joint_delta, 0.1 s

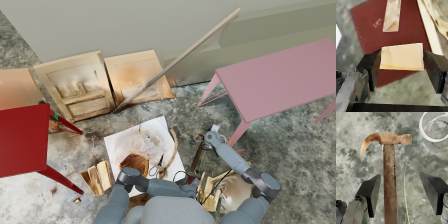R joints -17 49 -40 80 120 -25 62, 543 -258 158, 27 -10 -96, -34 -94 0, 51. L joints 26 -86 76 -78 -96 22 -55, 241 -163 30, 22 -19 -96, -62 -79 1, 48. Camera 67 22 1544, 44 1 -90, 5 -100 2

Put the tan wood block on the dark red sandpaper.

R500500500500500500500501 L512501489505513508504487
